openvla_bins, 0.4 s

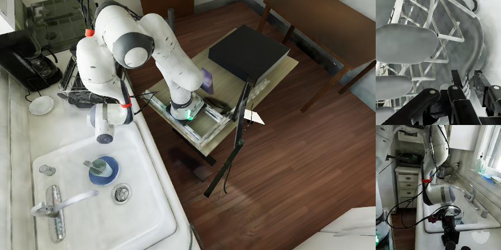R -477 -120 1052, -32 -54 78, 47 62 63, 21. Camera 904, 0 -48 -87

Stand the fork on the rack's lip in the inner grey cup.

128 128 128 128 128 128 63
